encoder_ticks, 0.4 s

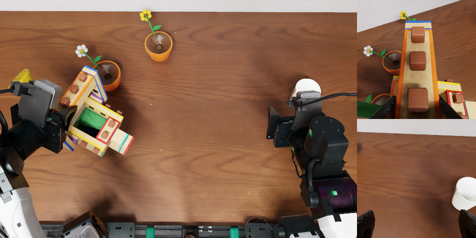R joints 8 44 37 -24 2 1, 289 -225 235, 86 7 -50, 8 -100 0, 74. L joints 30 57 70 -63 43 39, 256 265 328, 75 -34 -56, -42 -91 -1, 31. Camera 24 31 901, 34 0 -94, 0 -100 0
2136,2544,2470,1778,2066,2063,74,2387,2698,2840,1331,2543,2494,31

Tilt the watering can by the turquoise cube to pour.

2385,2653,2496,1896,2060,2054,75,2387,2694,2839,1337,2605,2498,0
